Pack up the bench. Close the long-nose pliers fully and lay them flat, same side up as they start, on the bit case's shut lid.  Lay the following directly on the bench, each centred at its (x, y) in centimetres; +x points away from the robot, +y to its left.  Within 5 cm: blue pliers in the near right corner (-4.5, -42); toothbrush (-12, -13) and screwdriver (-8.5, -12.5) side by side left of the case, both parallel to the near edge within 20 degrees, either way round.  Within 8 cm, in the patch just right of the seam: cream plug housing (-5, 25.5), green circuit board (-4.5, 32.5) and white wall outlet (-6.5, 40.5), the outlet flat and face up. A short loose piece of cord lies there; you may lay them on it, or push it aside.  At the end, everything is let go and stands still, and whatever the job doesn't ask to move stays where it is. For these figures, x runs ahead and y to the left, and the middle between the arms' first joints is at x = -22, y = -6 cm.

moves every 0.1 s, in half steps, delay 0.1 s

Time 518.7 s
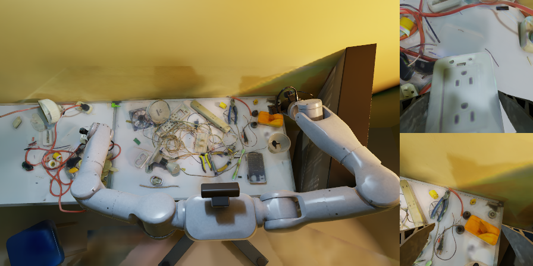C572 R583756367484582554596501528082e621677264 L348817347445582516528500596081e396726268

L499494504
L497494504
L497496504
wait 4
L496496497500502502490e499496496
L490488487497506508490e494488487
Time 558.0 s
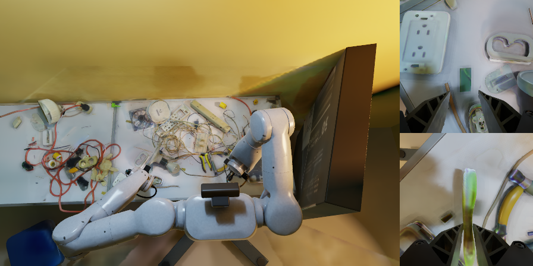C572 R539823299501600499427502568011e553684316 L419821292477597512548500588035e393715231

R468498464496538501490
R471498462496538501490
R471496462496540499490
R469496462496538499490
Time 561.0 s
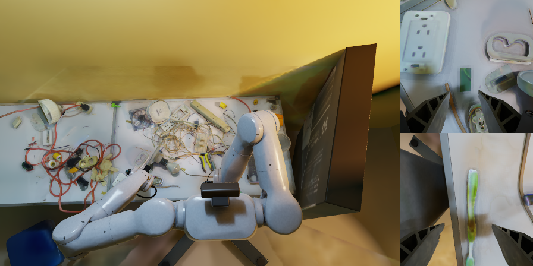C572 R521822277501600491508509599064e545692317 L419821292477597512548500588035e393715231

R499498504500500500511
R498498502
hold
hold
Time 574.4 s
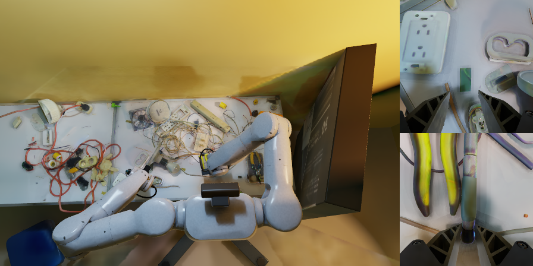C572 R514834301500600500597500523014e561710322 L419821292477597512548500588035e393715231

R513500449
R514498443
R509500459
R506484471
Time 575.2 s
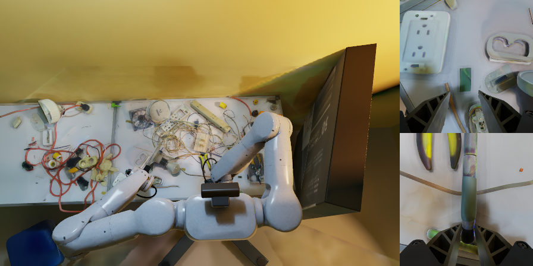C572 R518828288500600499597500524014e561708322 L419821292477597512548500588035e393715231

R498484502
hold
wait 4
R512498498500484500490
R525496497500468500490
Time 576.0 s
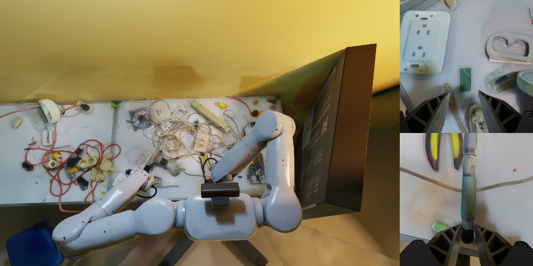C572 R518824287500600500597501526014e562704321 L419821292477597512548500588035e393715231

R535496497500462498490
R536496499500462498490
R536498499500460498490
R536498499502462498490
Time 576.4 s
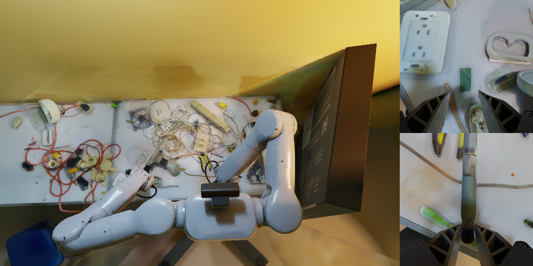C572 R524823287500600499586501550014e561699321 L419821292477597512548500588035e393715231

R537496497500462500490
R537496495500460500490e465458487
R538496499500462498490e457458486
R538496499501460496490
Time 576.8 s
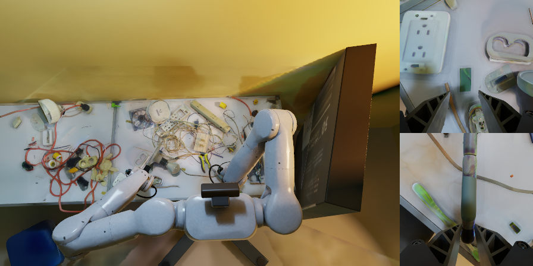C572 R530822286499600499570501572014e558692319 L419821292477597512548500588035e393715231

R538496501500460498490
R536498499500462498490
R539500497500462498490
R537500495500460498490
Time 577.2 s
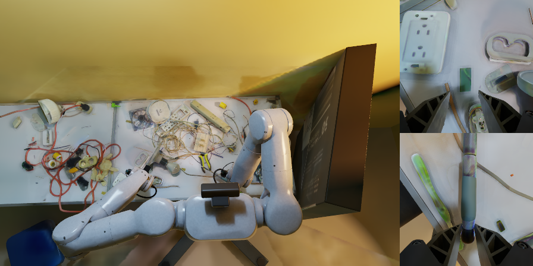C572 R536822286499600500547501588014e552687317 L419821292477597512548500588035e393715231

R539502495500462498490
R539504497500462498490
R539516497500462498490
R537524497500464498490
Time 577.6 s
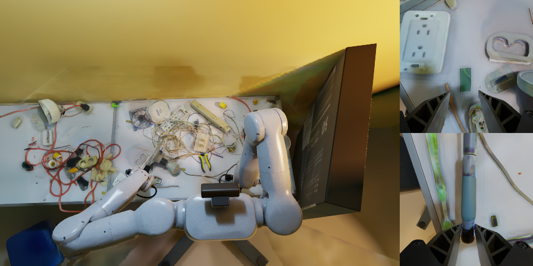C572 R543823285499600500520500598014e548687316 L419821292477597512548500588035e393715231

R525542495501480496490
R512556498501494496490
R503548494e514556518
R503532494e521538513
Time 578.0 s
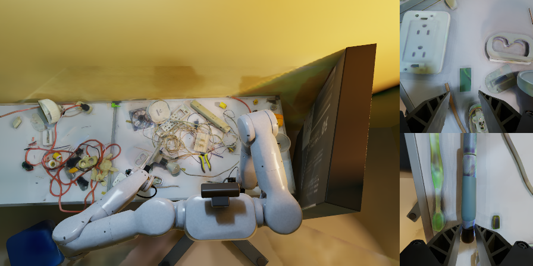C572 R546830285500600501508499600014e544694318 L419821292477597512548500588035e393715231

R501518496
R498512498
R500508498498500500514
R502504498498500500514
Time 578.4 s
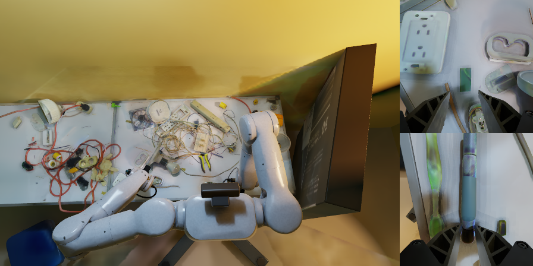C572 R546834285500600500508500600015e546699319 L419821292477597512548500588035e393715231

R502502500500500500512
hold
hold
hold
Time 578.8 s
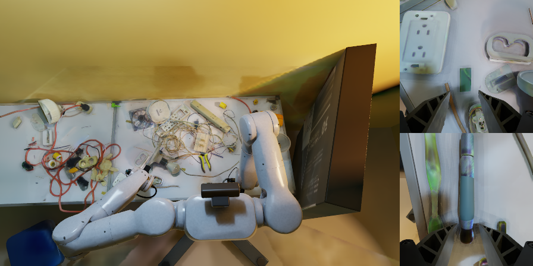C572 R546834285500600500508500600027e546698319 L419821292477597512548500588035e393715231

hold
R502478498
R500454500
R497432522500500500533
R496422546500500500533
R497448542504500501521
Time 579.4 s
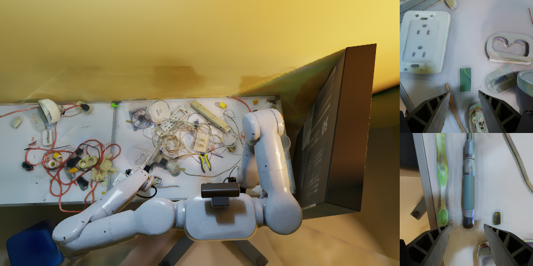C572 R547825286501600498508502600047e547690317 L419821292477597512548500588035e393715231

R497480524
hold
hold
hold
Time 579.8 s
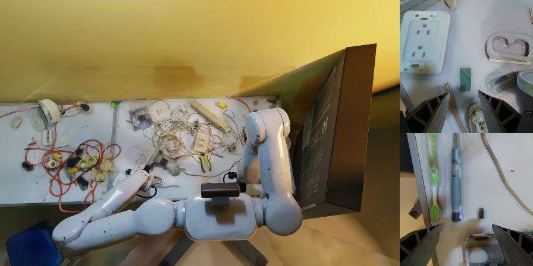C572 R546821290501600500508500600059e549682314 L419821292477597512548500588035e393715231

hold
hold
hold
hold
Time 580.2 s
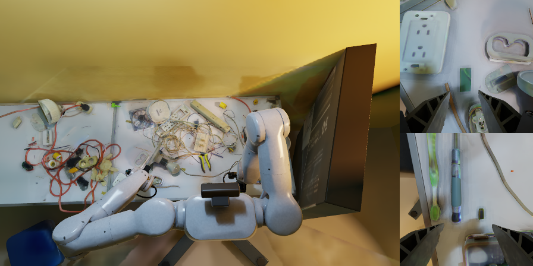C572 R546820290501600500508500600059e549682314 L419821292477597512548500588035e393715231

hold
hold
hold
hold
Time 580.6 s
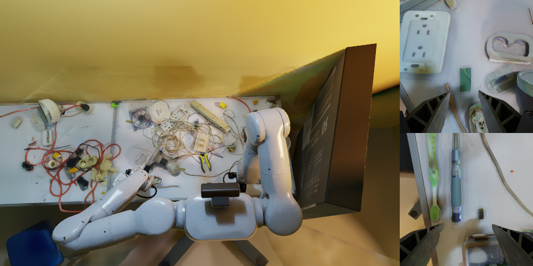C572 R546820290501600500508500600059e549681314 L419821292477597512548500588035e393715231

hold
hold
hold
hold
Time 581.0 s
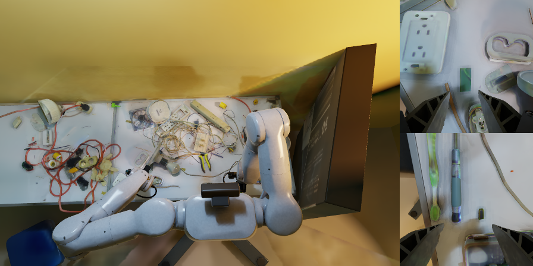C572 R546820290501600500508500600059e549681314 L419821292477597512548500588035e393715231

done
